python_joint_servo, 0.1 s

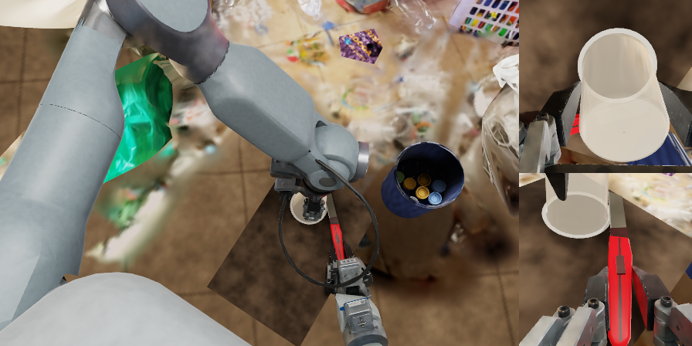R joints -70 43 -23 105 20 -7 12, 344 -59 160, 65 51 -56, 69 -71 15, 21. L joints -28 -74 102 -94 72 -46 17, 384 38 190, 0 -1 -100, 90 43 0, 64. Camera 122 0 1187, 24 16 -96, 54 -84 0
right.servo_j([-1.229, 0.757, -0.394, 1.835, 0.343, -0.123, 0.206])
right.gripper.move(0.021)
left.servo_j([-0.483, -1.288, 1.778, -1.643, 1.260, -0.802, 0.294])
left.gripper.move(0.064)

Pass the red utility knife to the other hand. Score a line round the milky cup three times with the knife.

right.servo_j([-1.229, 0.757, -0.395, 1.834, 0.344, -0.121, 0.201])
right.gripper.move(0.000)
left.servo_j([-0.544, -1.345, 1.870, -1.642, 1.526, -0.759, 0.038])
left.gripper.move(0.062)
